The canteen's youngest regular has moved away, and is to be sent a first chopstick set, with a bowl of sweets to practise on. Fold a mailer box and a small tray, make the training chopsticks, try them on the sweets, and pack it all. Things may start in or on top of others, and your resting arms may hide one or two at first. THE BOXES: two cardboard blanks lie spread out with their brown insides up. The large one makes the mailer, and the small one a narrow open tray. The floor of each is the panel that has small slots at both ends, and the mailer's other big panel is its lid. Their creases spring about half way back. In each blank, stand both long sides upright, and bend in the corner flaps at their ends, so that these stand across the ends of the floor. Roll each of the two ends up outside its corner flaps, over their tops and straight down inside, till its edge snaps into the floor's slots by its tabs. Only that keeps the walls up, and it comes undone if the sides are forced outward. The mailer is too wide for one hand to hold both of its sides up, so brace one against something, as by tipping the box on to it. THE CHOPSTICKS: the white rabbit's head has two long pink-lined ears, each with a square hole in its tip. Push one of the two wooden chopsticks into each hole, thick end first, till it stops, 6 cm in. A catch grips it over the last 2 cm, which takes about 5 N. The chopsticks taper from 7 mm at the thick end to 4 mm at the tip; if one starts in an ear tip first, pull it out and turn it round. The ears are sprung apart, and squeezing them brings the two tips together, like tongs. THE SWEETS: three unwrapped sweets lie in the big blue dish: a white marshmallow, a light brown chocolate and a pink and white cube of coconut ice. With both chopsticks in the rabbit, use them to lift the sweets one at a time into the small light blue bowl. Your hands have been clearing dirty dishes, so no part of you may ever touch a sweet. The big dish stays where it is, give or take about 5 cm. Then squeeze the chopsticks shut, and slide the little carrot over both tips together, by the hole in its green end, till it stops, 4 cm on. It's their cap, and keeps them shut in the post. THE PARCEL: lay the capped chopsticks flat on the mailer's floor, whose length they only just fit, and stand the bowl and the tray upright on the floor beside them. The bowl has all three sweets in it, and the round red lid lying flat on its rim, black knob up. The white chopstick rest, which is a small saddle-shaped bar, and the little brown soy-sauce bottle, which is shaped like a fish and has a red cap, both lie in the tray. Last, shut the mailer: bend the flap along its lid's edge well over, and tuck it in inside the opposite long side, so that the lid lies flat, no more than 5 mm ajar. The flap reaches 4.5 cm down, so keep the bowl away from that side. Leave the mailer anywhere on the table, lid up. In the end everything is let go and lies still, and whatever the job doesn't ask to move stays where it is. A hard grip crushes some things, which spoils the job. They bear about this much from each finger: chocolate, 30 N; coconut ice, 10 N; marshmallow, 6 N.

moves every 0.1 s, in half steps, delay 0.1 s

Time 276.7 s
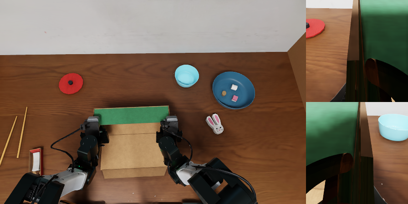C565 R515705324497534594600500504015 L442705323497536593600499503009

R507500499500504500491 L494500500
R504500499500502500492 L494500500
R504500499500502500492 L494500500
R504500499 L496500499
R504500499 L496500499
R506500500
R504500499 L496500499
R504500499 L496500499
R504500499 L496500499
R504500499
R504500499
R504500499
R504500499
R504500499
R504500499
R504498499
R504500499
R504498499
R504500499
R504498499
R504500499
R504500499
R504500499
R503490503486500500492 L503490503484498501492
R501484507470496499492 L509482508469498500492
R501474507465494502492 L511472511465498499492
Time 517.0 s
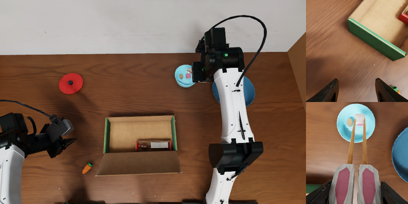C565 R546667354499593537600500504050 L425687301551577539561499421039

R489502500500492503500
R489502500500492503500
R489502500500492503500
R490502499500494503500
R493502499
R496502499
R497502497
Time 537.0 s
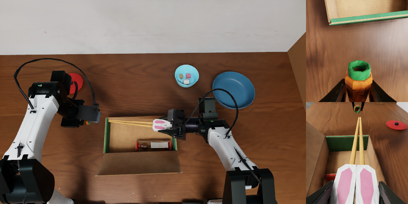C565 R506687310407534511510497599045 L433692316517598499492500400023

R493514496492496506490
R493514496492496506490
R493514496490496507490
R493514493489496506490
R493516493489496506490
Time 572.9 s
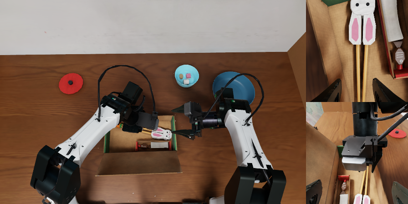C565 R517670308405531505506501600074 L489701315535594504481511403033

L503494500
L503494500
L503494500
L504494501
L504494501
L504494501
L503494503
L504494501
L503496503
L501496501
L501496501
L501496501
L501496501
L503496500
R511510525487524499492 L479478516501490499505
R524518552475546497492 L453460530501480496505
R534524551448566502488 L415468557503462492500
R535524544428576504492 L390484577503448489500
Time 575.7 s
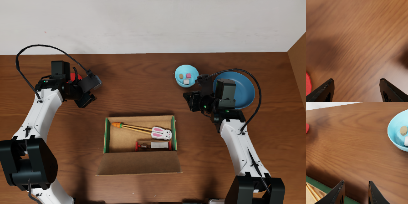C565 R535684343452563561587542526024 L432697350529588537563511423049

R558528580459590493500 L374542578493438484500
R558524580462590493500 L373544577493436484500
R558520580466590492500 L370544577493436484500
R557520579467590490500 L366546575490434484500
R554520579469588489500 L407548546489454489500
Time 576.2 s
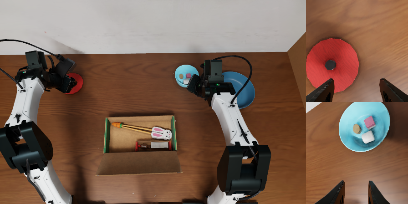C565 R543691358484584552587536467024 L406698368521585548589505454049

R554518579470588487500 L448548519490472493500
R538508558486564489500 L482544501490486499500
R524500538503542492500 L493538501492492500500
R511490514507522493500 L493538501492494500500
R504486507506512494500 L492538500493496501500
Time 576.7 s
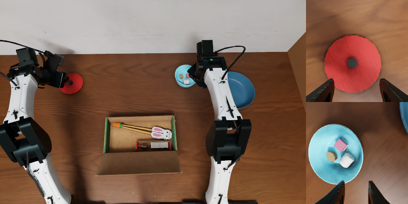C565 R550696369506593536568523431024 L398700372517585550595500468049

R501490504504508493500 L492540500493496501500
R500490506503506494500 L493542499492498503500
R500492506503506494500 L494542500492498503500
R499492507503504494500 L494542500492498503500
R499500504503504494500 L493542499493498501500
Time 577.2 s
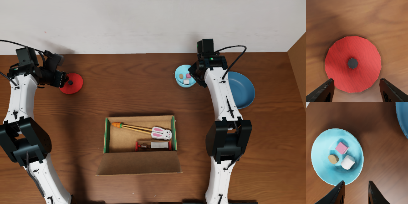C565 R551694369507593537566524429024 L398699372517585550595500469049

R499500504503504494500 L492542500493498501500
R500502503501504493500 L493542499492498503500
R500502503501504493500 L494542500493498501500
R499502504501504493500 L494542500493498501500
R497502503503504494500 L494542500493498501500
R497502503503504494500 L494542500492498503500
R497502503501504496500 L494542500492498503500
R499502501500504494500 L494538500493498501500
R499502501500502494500 L494532500493498501500
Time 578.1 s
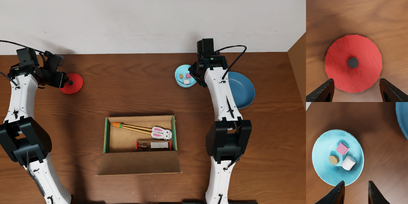C565 R551694369507592538566524429024 L397700372516585549595500469049

R497502503501502493500 L494530500494498500500
R497502503503502494500 L494530500494498500500
R497502503503502494500 L496530499494498500500
R497502503500502494500 L497530500494498500500
R497504500500502494500 L497530500494498500500
R499502501500502494500 L497530500494498500500
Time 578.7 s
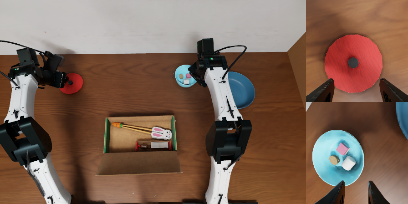C565 R551694369507592538566524429024 L397701372516585549595500469049

R497502503501502493500 L496530499493498501500
R497502503503502494500 L496530499493498501500
R497502503501502493500 L494526500
R499502501500502494500 L496520501
R499502501500502494500 L496516501
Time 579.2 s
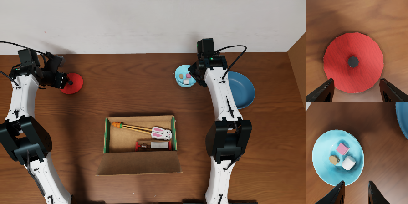C565 R551694369507592538566524429024 L397702372516586548595500469049

R499502501500502494500 L496516499
R497502503503502494500 L496518499
R497502503503502494500 L496518499
R500528508500502494500 L497518497
R500554511500502494500 L496518499
R501580513497502494500 L496518499
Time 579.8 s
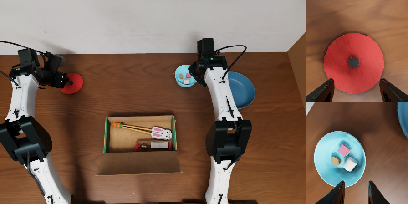C565 R551694371507591540566526429024 L397702372516586548595500469049

R503596503491502494500 L496518499
R504582499491502494500 L497518497
R506566497493502493500 L499518499
R504552499496502493500 L497518497
R504550499496502493500 L496518499
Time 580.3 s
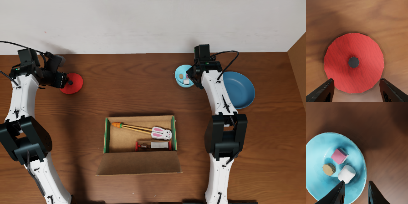C565 R551705374507591540566526429024 L397702372516586548595500469049

R506552494494502494500 L496518499
R506550494494502494500 L496518499
R506544494494502494500 L496518499
R504542493494502494500 L496518499
R503542494496502493500 L497518497
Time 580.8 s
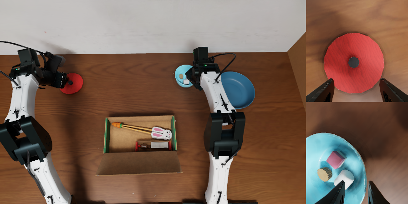C565 R551710375507591540566526429024 L397702372516586548595500470049

R503544494496502493500 L499514499
R504540493494502494500 L499510499
R506536489494502494500 L499506499
R504530490494502494500 L499506499
R503524492496502493500 L499506499
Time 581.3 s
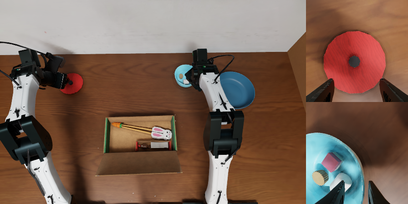C565 R551713375507591540566526429024 L397704372515587548595500470049

R503522492496502493500 L499506499
R503522492496502493500 L500506500
R506522491496502493500 L500506500
R506522491496502493500
R506522491496502493500
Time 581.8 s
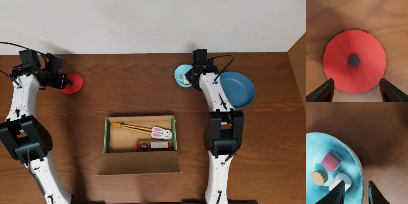C565 R551713375507591540566526429024 L397705372515587547595500470049

R504522493496502493500
R503522492496502493500
R506520491497502494500
R506518491
R504516493
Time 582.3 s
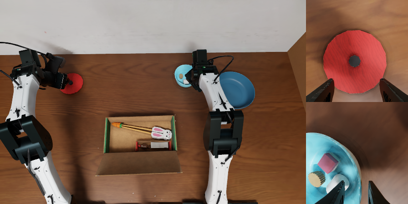C565 R551714375508592539566525429024 L397704372515587547595500470049

R504510496
R504508496
R504508496
R504508496
R503508497
R503508497
R504508496
R504508496
R503508497
R503508497
R503508497
R504508496
R506510494
R506514494
R503510494
R501506496
R501504496
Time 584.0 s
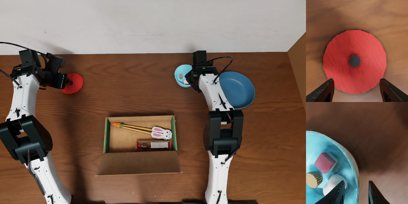C565 R551715374508592539566525429024 L397704372515587547595500470049

R503504497
R504504496
R504504496
R503504497
R503504497
R503504497
R504504496
R504504496
R503504497
R503504497
R503504497
R503504497
R501504496
R501504496
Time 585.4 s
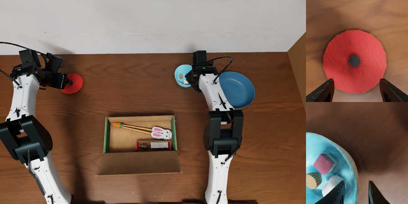C565 R552715374509592539565524428024 L397705372515587547595500470049

R500504497
R500504497
R499504496
R499504496
R499504496
R499504496
R499504496
R499504499
hold
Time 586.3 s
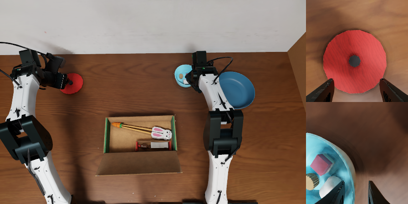C565 R552716374510592538565523428024 L397705372515587547595500470049

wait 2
R497500500500500500495
R497500500500500500495
R497500500500500500495
R497500500500500500495
R497500500500500500495
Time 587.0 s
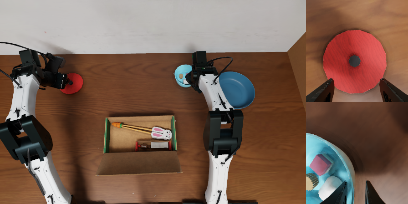C565 R552716374510592538565523428017 L397705372515587547595500470049

R499500501500500500495
R499500501499500501495
R500500500500500500495
R499500501500500500495
R500500500500500500495
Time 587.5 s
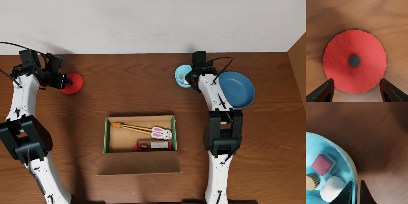C565 R552716374510592538566523428007 L397705372515587547595500470049

R500500500499500501495
R500500500499500501495
R500500503500500500495
R500498503500500500508
hold
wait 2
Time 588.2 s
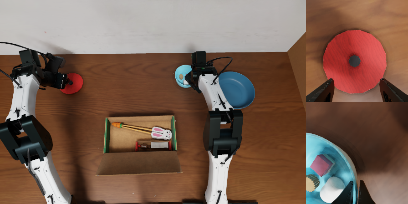C565 R552716374510592538566522428006 L397705372515587547595500470049

hold
R500486503
R500472503
R499450507
R499430513507500501500
R499408518510500501500
R499396518510500501500
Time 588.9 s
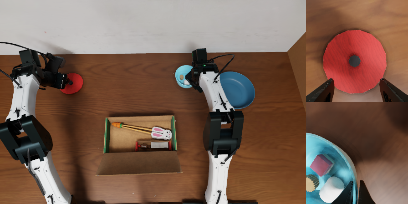C565 R552711372511594533566518427006 L397705372515587547595500470049

R493392518513500501500
R489400517513500501500
R462428502508492503500
R438446495508486503500
R431460487506484503500
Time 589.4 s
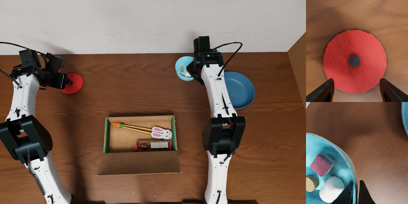C565 R549696372510593536567520429006 L397705372515587547595500470049

R426458478506482503500
R426454469506480503500
R426446466508480503500
R424432466513478504500
R422426465516476504500
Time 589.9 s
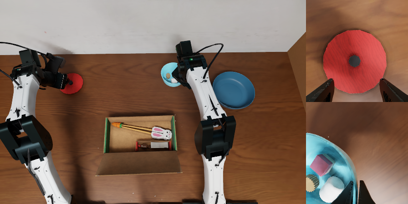C565 R534698367506594532576516437006 L397705372515587547595500470049

R428430462514478506500
R428438456513478507500
R429444452511476506500
R429446452511476506500
R431444448510476507500
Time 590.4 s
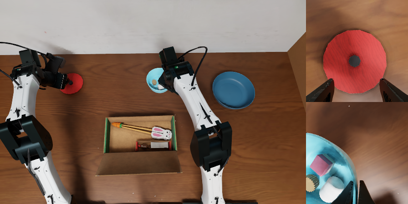C565 R518695358502594534584517449006 L397705372515587547595500470049

R431446445511476508500
R436446445511476508500
R438448441511476508500
R439452437509476508500
R442454437509476508500
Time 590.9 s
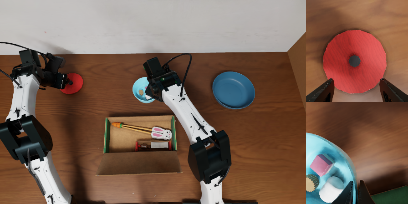C565 R505693347497594534591517462006 L397705372515587547595500470049

R442456434510474510500
R445458431510474510500
R449458429509474508500
R452460427507474510500
R455464424507474510500
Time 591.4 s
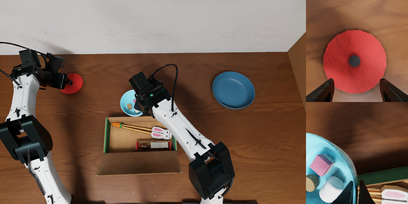C565 R494693333491594534596518477006 L397705372515587547595500470049

R459468425507476510500
R460470421507474510500
R466470424507474510500
R470472428504476510500
R477470446504482510500
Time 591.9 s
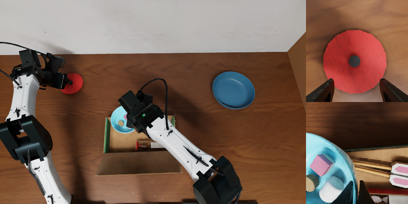C565 R486693317485594532598518493006 L397705372515587547595500470049

R481476456506484511500
R486480463506486511500
R489482463504488510500
R489480469504488510500
R490476476504490510500
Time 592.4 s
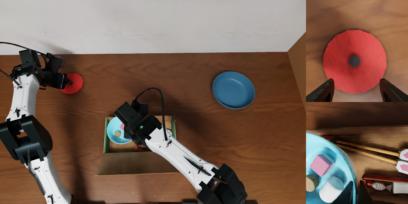C565 R483695309483594530598518501006 L397705372515587547595500470049

R493480484506492511500
R493482490506494511500
R496486490504496510500
R494488492504496510500
R494486492504496510500
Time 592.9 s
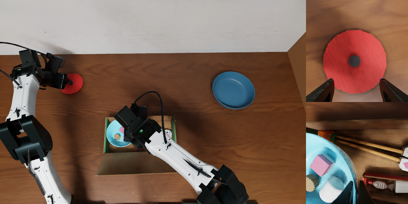C565 R483697307482594530598518503006 L397705372515587547595500470049

R496482493504496510500
R496478493504496510500
R494474494504496510500
R494474494504496510500
R494472494504496510500
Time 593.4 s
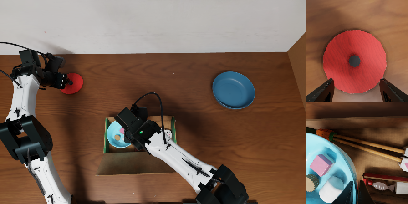C565 R483699307482594530598518503006 L397705372515587547595500470049

R494472494504496510500
R494472494504496510500
R494472494504496510500
R494472494504496510500
R496476496504498507500
R497486497
R499496499
hold
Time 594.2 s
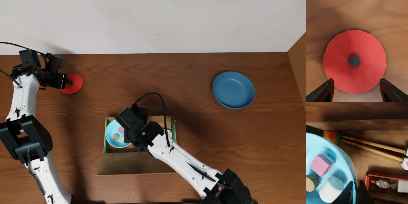C565 R482695306478592532598522505006 L397705372515587547595500470049

hold
R499504499501502501500
R497510497503504503500
R497514497504506501500
R500514497506508500500
R503506503504508499500
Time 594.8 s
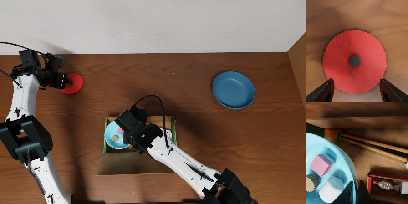C565 R481697306477592533597523506006 L397705372515587547595500470049

R507502504503508500500
R507498507503508500500
R507498507503508500500
R507496507503508500500
R506496506503508500500
R506496506503506500500
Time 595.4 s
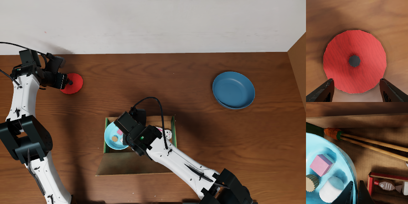C565 R481698305477591533597523505006 L397705372515587547595500470049

R506496506503506500500
R506496506503506500500
R506496506503506500500
R506496506503506500500
R506496506503506500500
R506498506
R504500504
R504500501
hold
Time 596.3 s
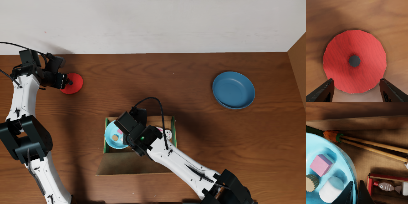C565 R481698306478591535597523503006 L397705372515587547595500470049

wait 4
R501520501
R501540501
R503558500
R504562499
R504552499494500494500
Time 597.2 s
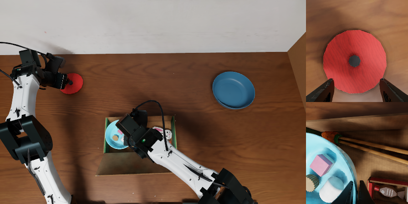C565 R481702306475589537597525503006 L397705372515587547595500470049

R504554499493500493500
R503556500493500493500
R506558497493500493500
R507554496493500493500
R506550497493500493500
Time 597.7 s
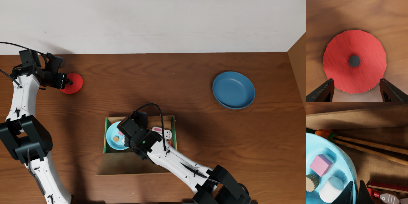C565 R481707306475589537597525503006 L397705372515587547595500470049

R504546499493500493500
R503546497493500493500
R504548496494500494500
R506546497494500494500
R507542496494500492500
